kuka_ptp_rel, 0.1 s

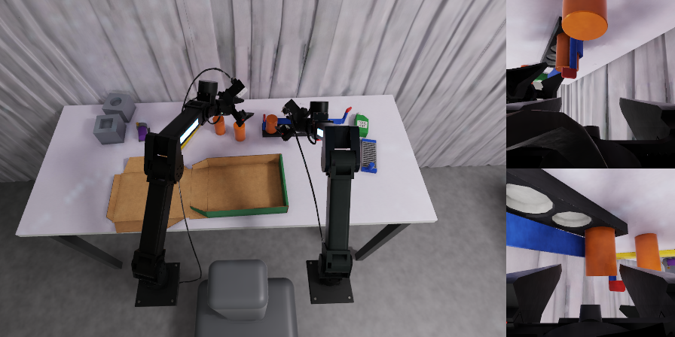R joints -3 143 95 2 -41 -32, 583 -156 78, 56 63 -54, -74 67 2, 70. L joints -15 148 122 -15 38 29, 598 -13 155, 43 -76 -49, 87 49 1, 74. Camera -159 -43 1004, 50 1 -87, -1 -100 -2

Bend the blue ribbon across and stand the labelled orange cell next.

R: PTP_REL {A1 -1.21, A2 -0.85, A3 -0.59, A4 -1.16, A5 -0.70, A6 -1.10}
L: PTP_REL {A1 0.00, A2 -0.02, A3 -0.07, A4 0.05, A5 0.00, A6 0.00}
L: GRIP(73.3)
